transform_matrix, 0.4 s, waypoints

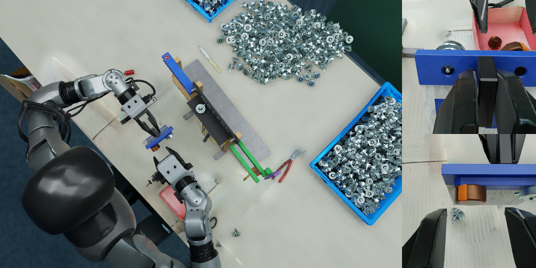R 186 0 145, 8 89 -44, 100 -9 -1, 35. L 213 59 147, -9 -93 -37, -100 10 -1, 10. Camera 201 -133 1013, 11 12 -99, 72 -69 0
right matrix: 0.048 0.996 0.082 0.186 0.437 -0.094 0.895 0.000 0.898 -0.007 -0.439 0.145; gripper: 0.035
left matrix: -0.042 -0.995 -0.086 0.213 -0.367 0.095 -0.925 0.059 0.929 -0.007 -0.369 0.147; gripper: 0.010

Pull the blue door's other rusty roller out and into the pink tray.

right matrix: 0.043 0.995 0.090 0.182 0.425 -0.100 0.900 0.001 0.904 -0.001 -0.427 0.144; gripper: 0.036
left gripper: 0.000
